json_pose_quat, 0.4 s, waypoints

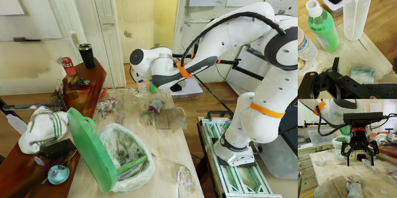R 423 -310 212, -29 -59 -75, -89 46 -2, 88. Camera 455 408 727, 2 -73 -68, -100 -3 0
{"arm": {"position": [0.423, -0.310, 0.212], "rotation": [0.295, 0.482, -0.803, 0.189], "gripper": 0.088}}

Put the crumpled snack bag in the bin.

{"arm": {"position": [0.467, -0.185, 0.106], "rotation": [0.308, 0.477, -0.802, 0.183], "gripper": 0.089}}
